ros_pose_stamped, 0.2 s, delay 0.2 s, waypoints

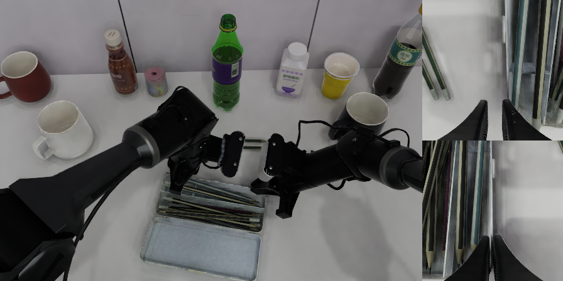R 342 -80 33, 12 65 -75, 98 -19 0, 2. L 374 56 62, 21 9 -97, -95 24 -18, 11. Camera 5 1 713, 55 1 -84, 0 -100 -1
right_pose: {position: {x: 0.3418, y: -0.0804, z: 0.0329}, orientation: {x: -0.722, y: -0.594, z: -0.272, w: 0.227}}
right_gripper: {position: 0.0019}
left_pose: {position: {x: 0.3744, y: 0.0556, z: 0.0621}, orientation: {x: -0.615, y: 0.780, z: -0.028, w: 0.110}}
left_gripper: {position: 0.0109}

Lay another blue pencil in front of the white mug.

right_pose: {position: {x: 0.3422, y: -0.0804, z: 0.0330}, orientation: {x: -0.724, y: -0.594, z: -0.267, w: 0.227}}
right_gripper: {position: 0.0005}
left_pose: {position: {x: 0.3626, y: 0.0618, z: 0.0564}, orientation: {x: -0.606, y: 0.787, z: -0.020, w: 0.114}}
left_gripper: {position: 0.0103}
